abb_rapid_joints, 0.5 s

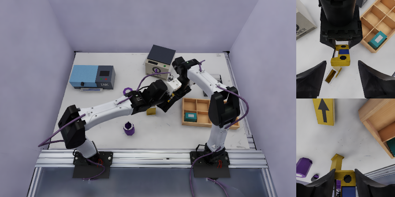R joints 23 109 91 -70 -8 73, 304 -111 111, -3 14 -99, -77 -64 -7, 45. L joints -58 93 75 -18 -11 -1, 261 -72 186, 55 -59 -60, -77 -64 -8, 73. Camera -150 10 957, 47 1 -88, 0 -100 -1
T_ROB_R: MoveAbsJ [22.8,108.6,90.8,-70.0,-7.5,72.7], vmax, fine, tool0;
T_ROB_R: g_MoveTo 45.4;
T_ROB_L: MoveAbsJ [-58.3,93.1,75.0,-18.5,-10.5,-0.6], vmax, fine, tool0;
T_ROB_L: g_MoveTo 73.0;

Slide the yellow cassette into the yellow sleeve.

T_ROB_R: g_MoveTo 0.0;
T_ROB_L: MoveAbsJ [-56.8,94.9,74.7,-17.3,-8.8,-0.2], vmax, fine, tool0;
T_ROB_L: g_MoveTo 73.6;
